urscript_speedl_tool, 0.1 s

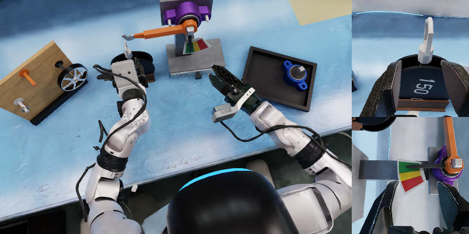R 93 549 273, -72 -1 69, 0 -100 -1, 41. L -126 568 310, -23 26 94, 97 -1 24, 42. Camera 720, 0 96 28, 100 0 0

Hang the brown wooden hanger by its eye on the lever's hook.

speedl(in_tool([0.000, 0.000, 0.000, 0.00, 0.00, 0.00]), a=5) # right
rq_move(123) # right
speedl(in_tool([0.001, 0.005, 0.004, 0.00, 0.00, 0.00]), a=5) # left
rq_move(123) # left
